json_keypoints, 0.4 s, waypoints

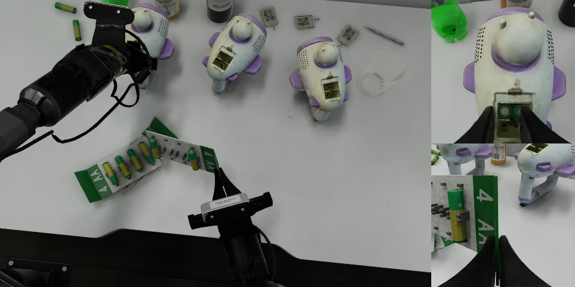R 233 -23 128, 87 37 -33, 39 -92 0, 1. L 450 176 147, 58 -2 -81, -5 -100 -1, 20. Camera 101 -30 863, 25 3 -97, 12 -99 0
{"right": {"points": [129.0, -66.4, 167.8, 229.0, -12.7, 127.7, 237.3, -32.3, 127.8]}, "left": {"points": [379.5, 179.0, 244.6, 448.5, 156.4, 147.1, 450.6, 195.9, 147.4]}}

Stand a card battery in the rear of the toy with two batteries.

{"right": {"points": [129.1, -66.6, 167.9, 229.4, -13.4, 127.8, 237.2, -31.8, 127.8]}, "left": {"points": [339.9, 160.1, 295.4, 399.2, 130.4, 193.5, 403.0, 169.3, 191.9]}}
